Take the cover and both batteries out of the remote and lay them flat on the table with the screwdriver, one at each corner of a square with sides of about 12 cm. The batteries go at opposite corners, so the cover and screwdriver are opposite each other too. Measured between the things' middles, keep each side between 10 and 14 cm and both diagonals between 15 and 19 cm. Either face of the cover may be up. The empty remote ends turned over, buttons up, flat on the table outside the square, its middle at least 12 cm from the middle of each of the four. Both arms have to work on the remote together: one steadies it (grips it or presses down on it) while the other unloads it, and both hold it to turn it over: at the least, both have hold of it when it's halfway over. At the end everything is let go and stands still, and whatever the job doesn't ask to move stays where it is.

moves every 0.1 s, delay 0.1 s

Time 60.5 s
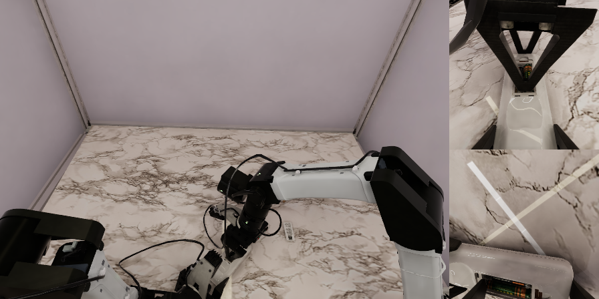C541 R522660339479596484562526574075 L509662323559538571578498437051

R505506499500501496495 L492509498500501505490
R505506499500501496495 L492508498500501505490
R506506499500501496495 L492508498500501505490
R505506499500501496506 L492509498500501505490
R505506499500501496500 L492508498500501505490
R505506499500501496500 L492508498500501505490
R505506499500501496500 L492508498500501505490
R505506499500501496500 L492509498500501505490
R505506499500501496500 L492508498500501505490
R505506499500501496500 L492508498500501505490
R505506499500501496500 L492508498500501505490
R505506499500501496500 L492508498500501505490
R505505499499501497500 L492508498500501505490
R504504499497501499500 L492508498500501505490
R504503500496501500500 L492508498500501505490
R503502500494500502500 L492509498500501505490
R502501499493500503500 L492508498500501505490
R502501499492500504500 L492509498500501505490
R502500499491500506500 L492508498500501505490
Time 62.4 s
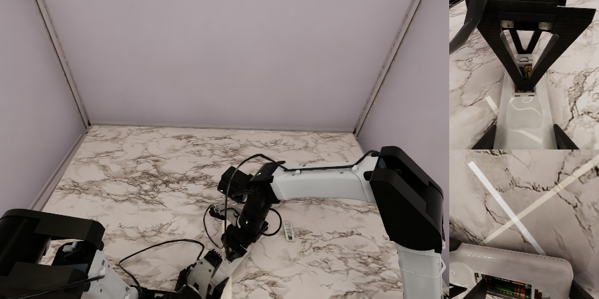C541 R522660339478596483562527574074 L509662323559538571578498437051

R501499499490500507500 L492509498500501505490
R501499499488500508500 L492509498500501505490
R502498500487500509500 L492509498500501505490
R501499499489500508500 L492508498500501505490
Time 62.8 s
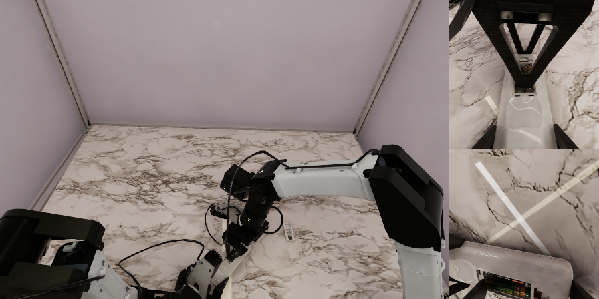C541 R522660339475594479561533572075 L509662323559538571578497437051

R501499499491501506500 L492509498500501505490
R501500499494501504500 L492509498500501505490
R501501498496500502500 L492509498500501505490
R500501497 L492509498500501505490
